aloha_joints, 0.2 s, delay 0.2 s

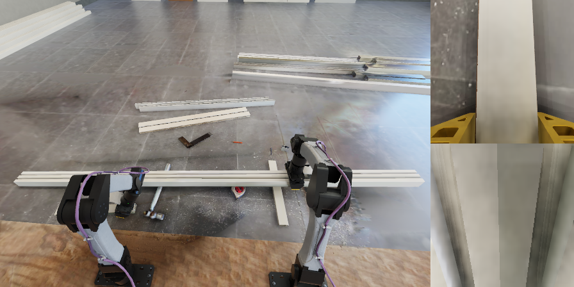R joints -6 121 99 -69 4 84, 398 -359 58, -3 -6 -100, -100 -1 3, 64. L joints 4 102 47 -36 -34 -91, 252 424 -6, -7 56 -83, 100 10 -1, 40. Camera -123 -26 845, 69 4 -73, 5 -100 0
[0.078, 1.784, 0.823, -0.636, -0.597, -1.587, 0.43, -0.098, 2.120, 1.722, -1.196, 0.069, 1.465, 0.69]

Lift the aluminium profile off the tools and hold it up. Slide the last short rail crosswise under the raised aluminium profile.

[0.090, 1.755, 0.803, -0.587, -0.578, -1.486, 0.00, -0.065, 1.989, 1.877, -1.359, 0.113, 1.505, 0.24]
